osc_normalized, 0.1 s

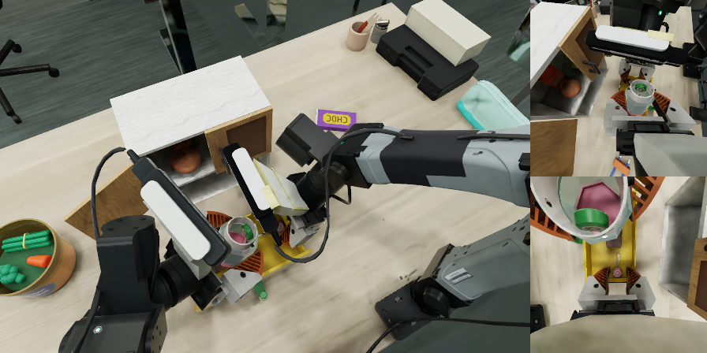R 247 -64 34, 4 48 -88, 100 -2 4, 43. L 223 27 127, 24 -76 -61, -97 -25 -8, 63. Camera 66 58 659, 41 -21 -89, -46 -89 0

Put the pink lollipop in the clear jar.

[-0.006, 0.005, -0.010, -0.002, 0.010, 0.004, 0.19, 0.000, 0.000, 0.000, 0.000, 0.000, 0.000, 0.12]
